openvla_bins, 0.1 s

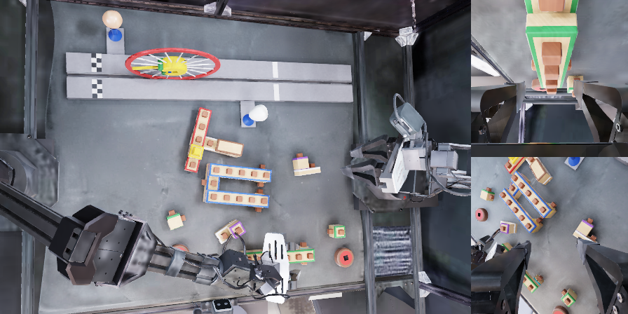R 240 10 722, -76 -3 65, 55 -57 61, 50. L 148 254 861, 50 6 86, -1 -100 7, 51. Camera 870, 27 -7 -96

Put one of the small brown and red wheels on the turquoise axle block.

128 128 128 128 128 128 199 129 128 129 128 128 128 201
